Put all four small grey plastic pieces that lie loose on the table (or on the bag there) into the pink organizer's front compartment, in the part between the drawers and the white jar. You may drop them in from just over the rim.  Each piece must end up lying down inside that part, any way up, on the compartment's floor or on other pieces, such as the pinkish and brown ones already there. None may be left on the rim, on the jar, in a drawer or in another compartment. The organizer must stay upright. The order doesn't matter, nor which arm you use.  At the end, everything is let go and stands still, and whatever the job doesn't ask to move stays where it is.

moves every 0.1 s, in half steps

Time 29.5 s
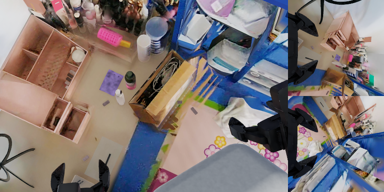C577 R561728293476584549591502541093e641690224 L455762264492560580599499510093e467687135

L500504500494508500460
L500508500490514499460
L494508506487522502460
L494512504482526502460e416518528
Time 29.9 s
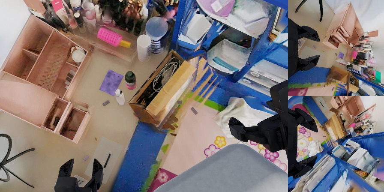C577 R561728293476584549591502541093e641690224 L456765263502568574600498499052e460689138

L491508507480528504460e409520536
L491508507481530506467
L492508512483530507480
L493510508481530506492
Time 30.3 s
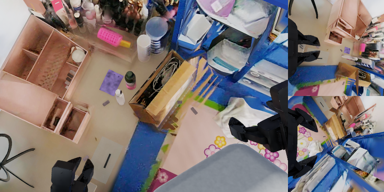C577 R561728293476584549591502541093e641690224 L455768263514578561598499479016e443692146

L493510508481528506500
L494512506480528508500
L496514505482530509500
L495514507482530510500
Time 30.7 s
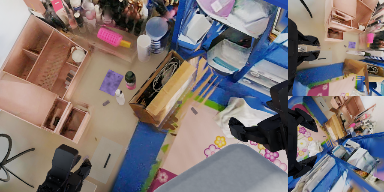C577 R561728293476584549591502541093e641690224 L454771263521587545592499460015e428694159

L497516503482530510500
L498514506483530511500
L496518501483530513500
L496518501483530513500
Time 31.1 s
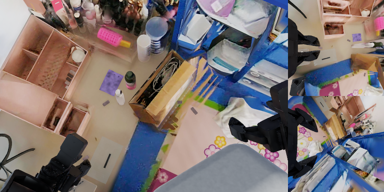C577 R561728293476584549591502541093e641690224 L454775263522593530581499442015e417693175

L497510503488518509500
L497508503490518509500
L498512499487524512500
L494510500490518509500
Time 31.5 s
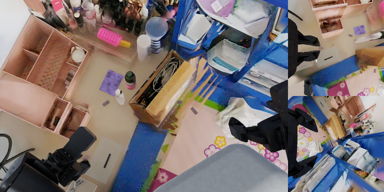C577 R561728293476584549591502541093e641690224 L453776264519596519572500431015e411691187

L496512501490518509500
L494514498487522514500
L497510501492518512500
L500504500497508503500
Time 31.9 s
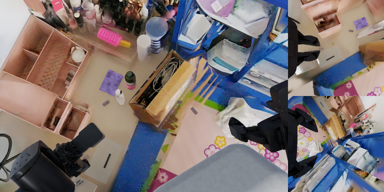C577 R561728293476584549591502541093e641690224 L453778264514598512564500423015e409690196

L499502497e493490508
hold
L495500502
hold
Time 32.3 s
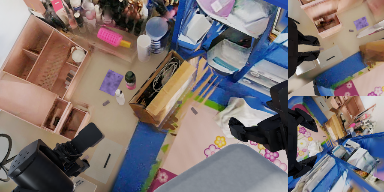C577 R561728293476584549591502541093e641690224 L453778264514598511564500423015e408689197

hold
hold
hold
hold
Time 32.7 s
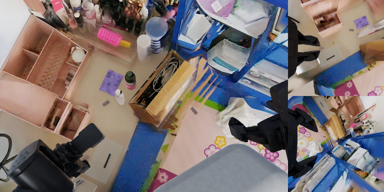C577 R561728293476584549591502541093e641690224 L453779264514598511564499423015e408688197

hold
L499508502
L500516500
L502518501
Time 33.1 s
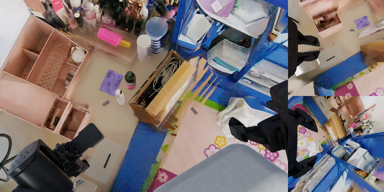C577 R561728293476584549591502541093e641690224 L452780264514598511564500423015e408689197

L504516499
L504510499
L503510499
L504512499
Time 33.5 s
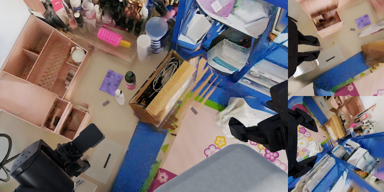C577 R561728293476584549591502541093e641690224 L452782264514598511564500423015e409689197

L504512499
L504506499500500500485
L503502499500500500485
L502500501500500500491
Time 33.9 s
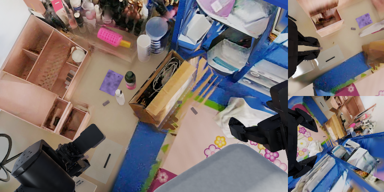C577 R561728293476584549591502541093e641690224 L453784264514598511564500423009e409690197

L503500499500500500492
L504500499500500500492
L503500499500500500492
Le496494505
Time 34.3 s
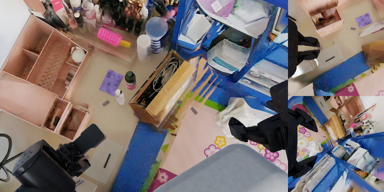C577 R561728293476584549591502541093e641690224 L453784264514598511564500423009e409690197

hold
hold
hold
hold
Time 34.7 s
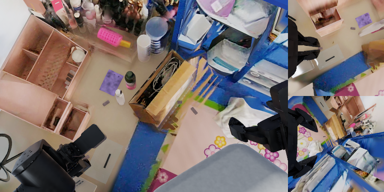C577 R561728293476584549591502541093e641690224 L453784264514598511564500423009e409690197

hold
hold
hold
L505476515504492501492
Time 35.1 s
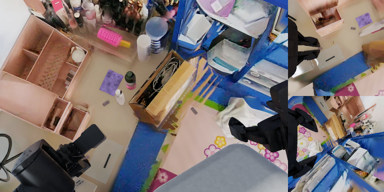C577 R561728293476584549591502541093e641690224 L453783264513599511565500424009e409690198

L512452527506484500492
L526424553515478495492
L528410567520474492492
L526412572522470491492
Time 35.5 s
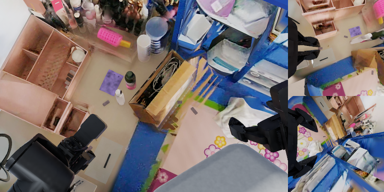C577 R561728293476584549591502541093e641690224 L457772271514597520574503433009e412694199

L511410584525464494492e492488542
L504412592525458496492e506504542
L504418592522454497492e523522544
L499434587517452500492e527524545
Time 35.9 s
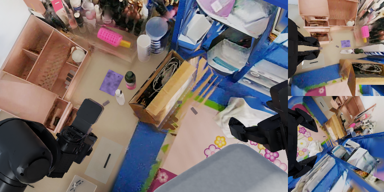C577 R561728293476584549591502541093e641690224 L459760283509594534587509452009e413694205

L496448577513452500492e516510546
L492466565506452502492
L492484548501460504492
L497494539497466503492e502488543
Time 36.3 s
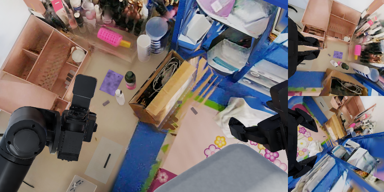C577 R561728293476584549591502541093e641690224 L457754295495592538598512482009e416695213

L498494537497466503492e499484544
L488496534495466507492
L492500529494466504492
L494502530493466502492e493466551
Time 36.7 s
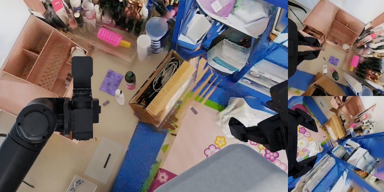C577 R561728293476584549591502541093e641690224 L455753302484593532599515507009e416693222

L490502528491466501492e477438560
L480500527490466505492
L481504525490466505492
L483506524490466503492
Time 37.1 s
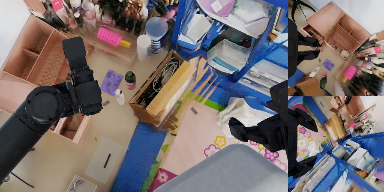C577 R561728293476584549591502541093e641690224 L452754307476595519593517532009e414683232

L484506522490466503492
L482506521489468500492e508458549
L482506521489468500492
L479508522490466499492
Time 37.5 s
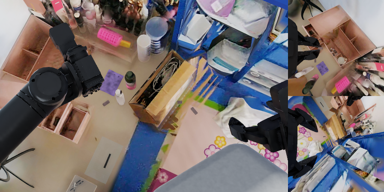C577 R561728293476584549591502541093e641690224 L448755311473596505583520552009e416676241

L483510519490466499492
L479512518491466497492
L480512516491466497492
L478514514491464497492e518484527
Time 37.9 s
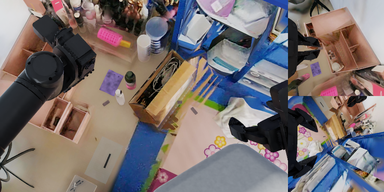C577 R561728293476584549591502541093e641690224 L444758313477597492568522570009e419674247

L478514514491466495492e518484527
L475514512491468495492
L476514509493472495492
L485512505495478496492
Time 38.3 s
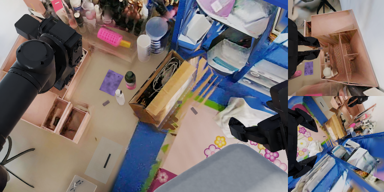C577 R561728293476584549591502541093e641690224 L439761315482597482552525581009e422672250

L490510505497482497492e508490513
L492508504497486497492e506488513
L488506504498488499492
L490508503499488497492
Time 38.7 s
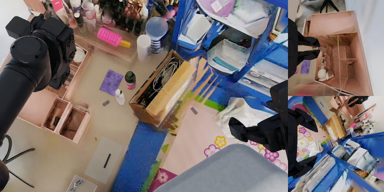C577 R561728293476584549591502541093e641690224 L436763316486597478544526586009e424671252

L493510502497488497492
L496508501497490497492
L501504503
L506500502
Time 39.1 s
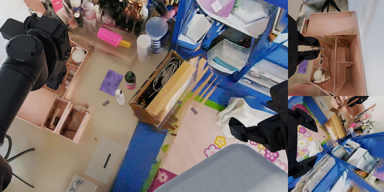C577 R561728293476584549591502541093e641690224 L435764316489596476539526588009e425672253

L508500501
L506500500
L506500500
L506500502
L504500501
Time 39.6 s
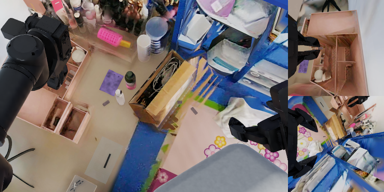C577 R561728293476584549591502541093e641690224 L435764316489597476540526588009e425672253

hold
hold
hold
L501522498
L501546498
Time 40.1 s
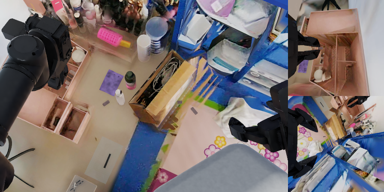C577 R561728293476584549591502541093e641690224 L436766316490597476539526588009e426673253

L501556496
L499548496
L499538497
L500530500
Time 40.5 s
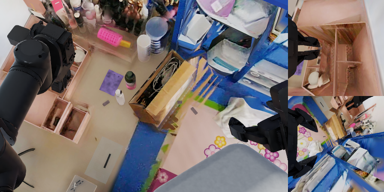C577 R561728293476584549591502541093e641690224 L436775316490597476539526588009e430676255

L501526498
L498520499
L498518499
L498516499
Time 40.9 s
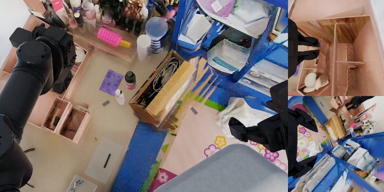C577 R561728293476584549591502541093e641690224 L436778316490597476539526588009e433678256

L501518498
L500518500
L500510500500500500514
L498502499502500501506
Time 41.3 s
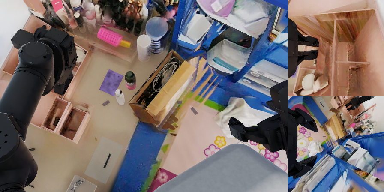C577 R561728293476584549591502541093e641690224 L436781316490597476539526588012e435679256

hold
hold
hold
hold
L498474499
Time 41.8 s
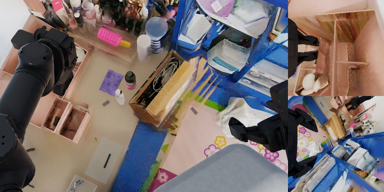C577 R561728293476584549591502541093e641690224 L436780315489597477539526588015e433678255

L498448499
L502426507
L507420511505500498500
L523436512510492495500
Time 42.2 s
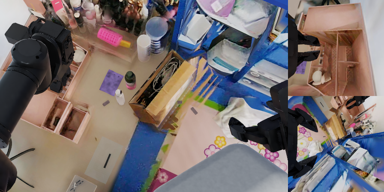C577 R561728293476584549591502541093e641690224 L437768316490597478538524589015e426674252

L534454512513484494500
L549472504514476496506
L557484501513470500506
L559496495510468501505
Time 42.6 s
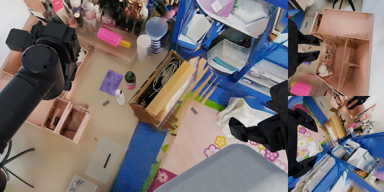C577 R561728293476584549591502541093e641690224 L445763317494599485519516597019e422674249

L555502494509468503500
L549508492509468503500
L550514490508468503500
L544518488508468503500
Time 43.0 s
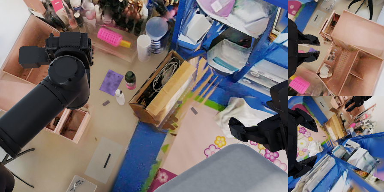C577 R561728293476584549591502541093e641690224 L453765315494599490494510599020e424678249

L544520488506468502500
L541522485506466502500
L539524484506466500500
L538528482506466496500
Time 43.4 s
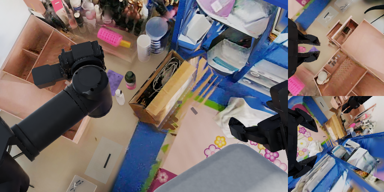C577 R561728293476584549591502541093e641690224 L459769312494600493469505595020e430684249

L534528482506466494500
L523516489504480495500
L522516491505486493500
L517516493509482493500
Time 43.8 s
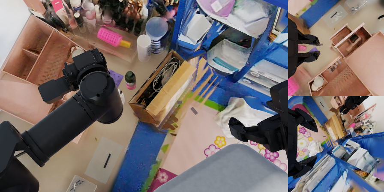C577 R561728293476584549591502541093e641690224 L463774310499600497454502589020e432690247

L520520486507480492500
L514510490504488495500
L512506496504490495500
L511506498506490494500
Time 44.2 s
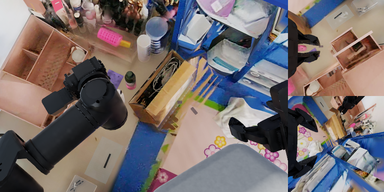C577 R561728293476584549591502541093e641690224 L465776308502600500446501584020e433695243

L513510494506490494500
L509512493506490494500
L508510494505490493500
L506508496504490495500
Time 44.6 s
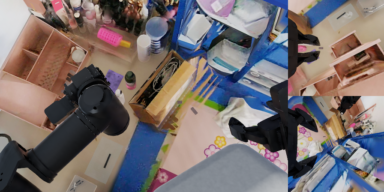C577 R561728293476584549591502541093e641690224 L467779307506600504441500580020e434699238

L503502499503494497500e508518484
L504500499e508512490
L507500498
L506498502
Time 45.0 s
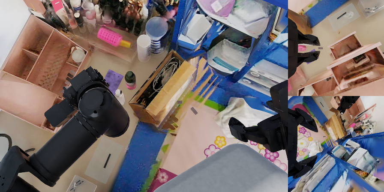C577 R561728293476584549591502541093e641690224 L467779307506600505439500579020e435701236

L504498501
L504498501
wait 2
L504506501
L503514503
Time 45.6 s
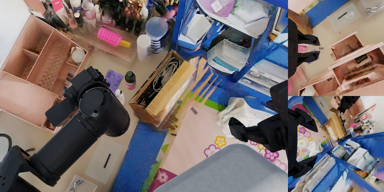C577 R561728293476584549591502541093e641690224 L468780307507600505439500580020e436701236

L501518503
L500516500
L500516500
L500516500
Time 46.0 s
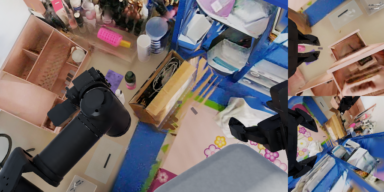C577 R561728293476584549591502541093e641690224 L468783307507600505439500580020e437702236

L498512499
L498506499500500500480e511510493
L497502501500500500480e509510493
L501504496498500499486
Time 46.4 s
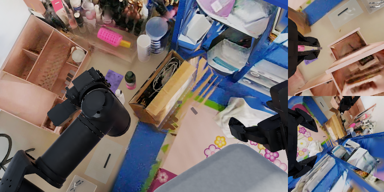C577 R561728293476584549591502541093e641690224 L468783308507600506440500580009e438704235

L501504496498500499492
L501504496498500499492
L499502497499500502492
L499502497
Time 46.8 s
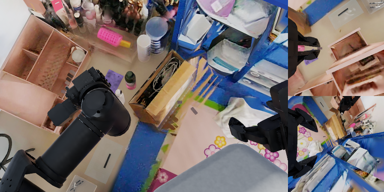C577 R561728293476584549591502541093e641690224 L468783308507600506439500580009e439703235

L499502497
L499502497
L499502497
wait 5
L496492499496506505492
L493480502492512510492
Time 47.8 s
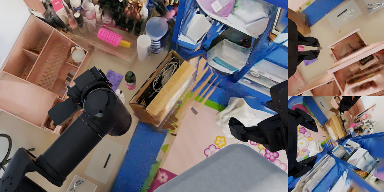C577 R561728293476584549591502541093e641690224 L468783306505600502442501581009e438702237

L485466512490518516492
L477454524492524518492
L476452526493528521492
L476456526495528521492
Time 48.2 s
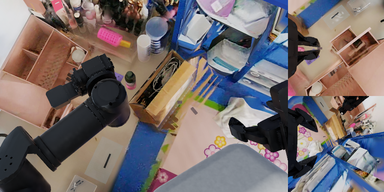C577 R561728293476584549591502541093e641690224 L464776308493600495456502590009e436693246

L476460526496530518492
L476462526497532516492e482438538
L470464526499532515492e475436534
L466460531501534515492
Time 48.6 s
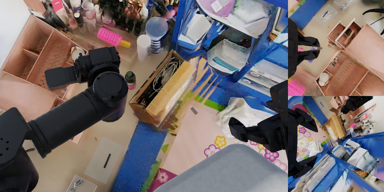C577 R561728293476584549591502541093e641690224 L460770312481598494476501597009e433683253

L468466525502534511492
L469470523502534507492
L467474522501534503492
L464474525503534499492e458452494
